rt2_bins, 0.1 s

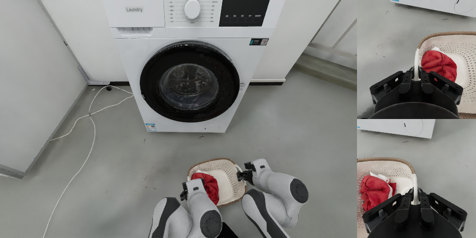R 865 -261 157, 42 18 -89, 27 -96 -7, 7. L 776 16 159, 44 12 -89, 26 -97 0, 7. Camera 625 64 961, 60 3 -80, 2 -100 -1

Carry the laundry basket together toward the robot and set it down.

0 127 128 144 128 128 128 255 128 128 145 128 128 127 255
